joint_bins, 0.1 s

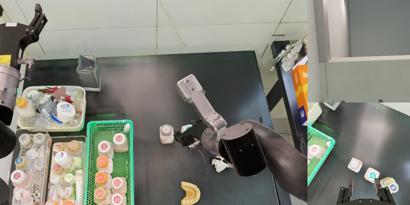R joints 33 42 -56 -120 94 52 -54, 402 -63 154, 49 30 -82, 52 -85 0, 43. L joints -6 21 -6 -125 -27 40 10, 539 287 431, 100 0 2, 0 -100 0, 71. Camera 111 23 897, 44 0 -90, 0 -100 0

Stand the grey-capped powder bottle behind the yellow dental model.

131 136 126 124 133 125 130 158 128 128 128 128 128 128 128 255
